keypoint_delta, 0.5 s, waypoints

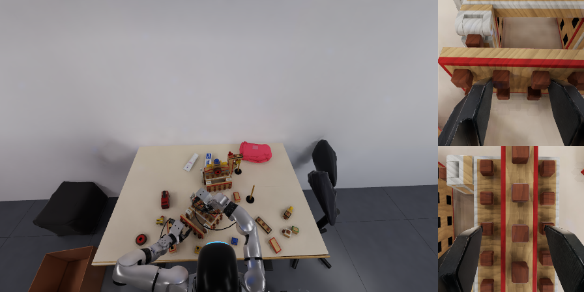R -69 883 410, -40 87 29, 61 1 80, 53. L -162 943 326, 51 50 70, 80 2 -60, 45. Camera 1004, 0 72 70, 100 -1 0

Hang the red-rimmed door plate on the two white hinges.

R492516509498499502505497508 L504497503468497524541500470
